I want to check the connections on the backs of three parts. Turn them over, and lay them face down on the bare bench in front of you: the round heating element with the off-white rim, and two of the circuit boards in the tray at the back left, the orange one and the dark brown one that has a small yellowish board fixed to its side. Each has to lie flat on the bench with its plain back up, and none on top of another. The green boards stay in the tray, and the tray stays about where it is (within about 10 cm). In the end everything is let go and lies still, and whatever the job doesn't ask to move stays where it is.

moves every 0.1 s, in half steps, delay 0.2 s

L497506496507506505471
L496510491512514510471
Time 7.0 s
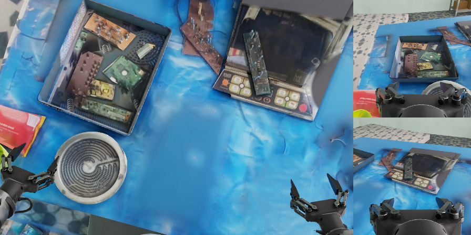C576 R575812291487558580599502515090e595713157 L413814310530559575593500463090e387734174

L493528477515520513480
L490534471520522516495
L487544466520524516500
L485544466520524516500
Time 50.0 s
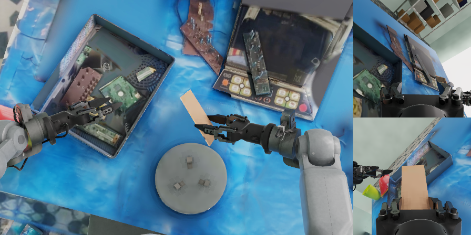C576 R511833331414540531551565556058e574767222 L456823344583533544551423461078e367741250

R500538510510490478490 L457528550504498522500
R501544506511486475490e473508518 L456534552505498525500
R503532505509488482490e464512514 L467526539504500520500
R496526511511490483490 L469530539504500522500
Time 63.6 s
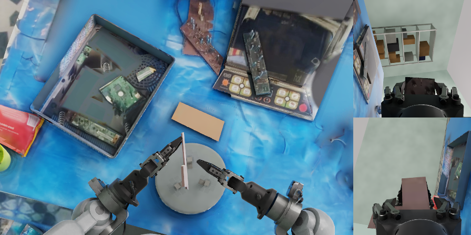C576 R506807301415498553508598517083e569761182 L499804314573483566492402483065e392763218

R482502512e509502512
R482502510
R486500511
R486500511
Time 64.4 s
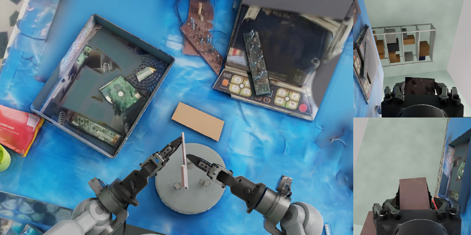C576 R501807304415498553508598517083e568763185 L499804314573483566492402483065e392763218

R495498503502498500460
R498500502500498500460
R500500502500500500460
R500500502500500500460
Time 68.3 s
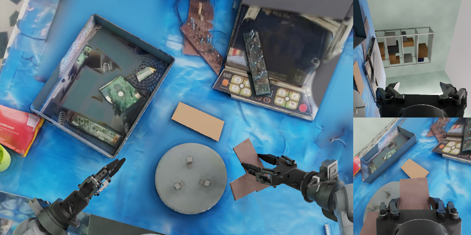C576 R544842306434562543575548545064e589753191 L463806303573482565492402482089e376750211

R511544496507490466490e467518486
R509542494507490466490e456524483
R498532500510494469490
R496530499510492469490
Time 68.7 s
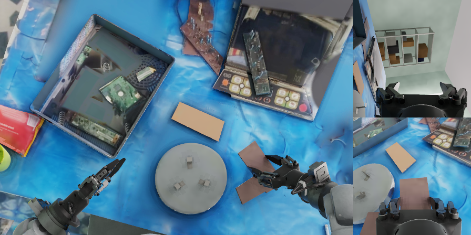C576 R550852306450575543581524553064e587754190 L463806303573482565492402482089e376750211

R491526496507492474490
R491524494506492478490e450522484
R491520496503496487490e442528485
R487514499
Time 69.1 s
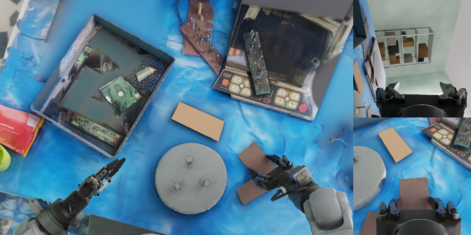C576 R552858306465582546582503558064e582757188 L463807303573482565492402482089e376750211

R492510500
R500508498e469514496
R500504500500500500520e462516496
R496500503500502502520
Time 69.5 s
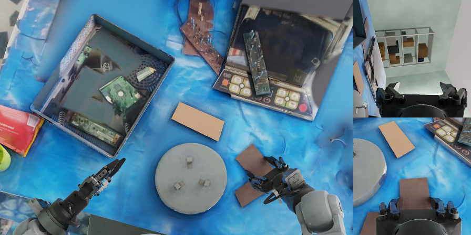C576 R551861306467582546581499558064e575760186 L463807303573482565492402482089e376750211

R496500499500500502518
R498500498500500500506
R499490496e474508493
R499480496e471508490
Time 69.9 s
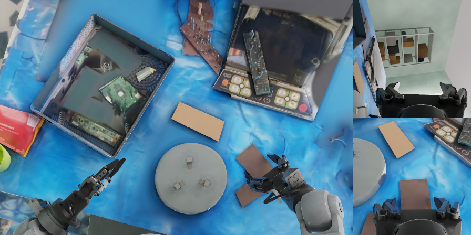C576 R551861306467582547581500558082e570762186 L463807303573482565492402482089e376750211

R497454496
R501434494
R501452496
R503454495
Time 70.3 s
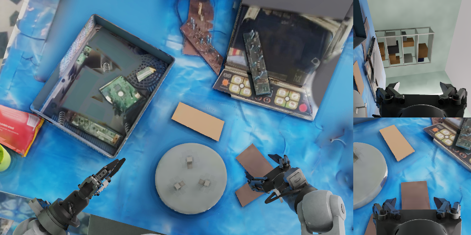C576 R551855306467582546582500558083e568762184 L463807303573482565492402482089e376750211

R502450491e499492484
R503442495e499492484
R504456497
R499466496
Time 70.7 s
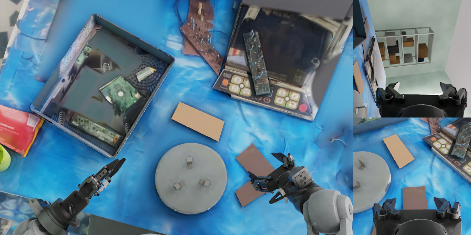C576 R551845305467582547582500558083e569760181 L463807303573482565492402482089e376750211

R501472496
R499476496
R499480494
R499482496e489502496
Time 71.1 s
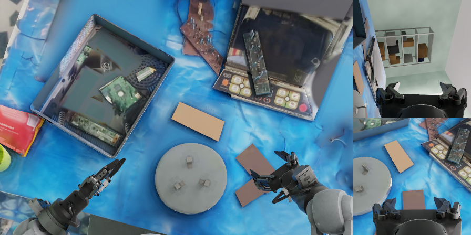C576 R552839305467582547582499558083e569759179 L463807303573482565492402482089e376750211

R501484496e487504497
R500486498
R498486498
R499488496
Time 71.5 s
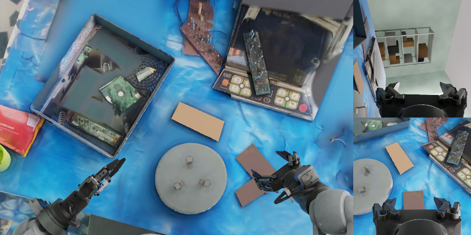C576 R552835304467582547582499558083e568759178 L463807303573482565492402482089e376750211

R499494496
Re492504500
Re492504500
hold
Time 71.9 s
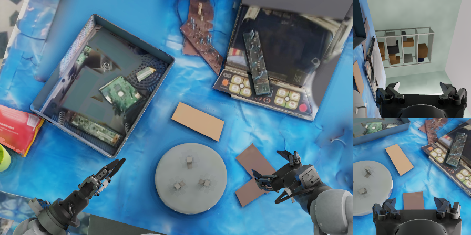C576 R552834304467582547582499558083e568759178 L463807303573482565492402482089e376750211

hold
hold
hold
hold
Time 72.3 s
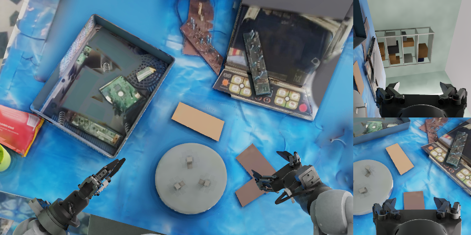C576 R552834304467582547582500558083e567759178 L463807303573482565492402482089e376750211

hold
hold
hold
hold
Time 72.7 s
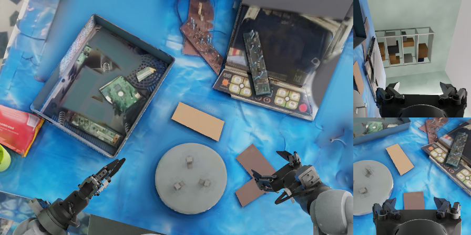C576 R552834304467582547582500558083e567759178 L463807303573482565492402482089e376750211

hold
hold
hold
hold
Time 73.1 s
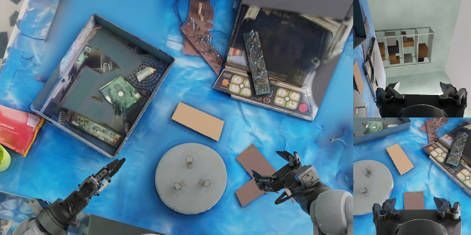C576 R552834304467582547582500558083e567759178 L463807303573482565492402482089e376750211

done
